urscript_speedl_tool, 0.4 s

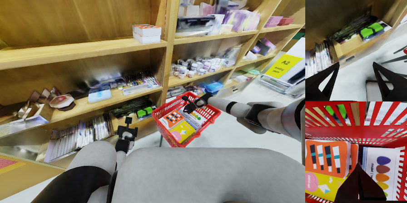R 274 625 490, -38 89 24, 76 16 63, 0. L -185 633 335, -12 64 76, 98 20 -1, 89. Base. Camera 138, 0 72 70, 100 0 0

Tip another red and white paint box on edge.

speedl(in_tool([-0.045, 0.015, 0.094, -0.02, 0.03, -0.02]), a=5) # right
rq_move(255) # right
speedl(in_tool([0.000, 0.000, 0.000, 0.00, 0.00, 0.00]), a=5) # left
rq_move(2) # left
set_base([0.000, 0.000, 0.000])
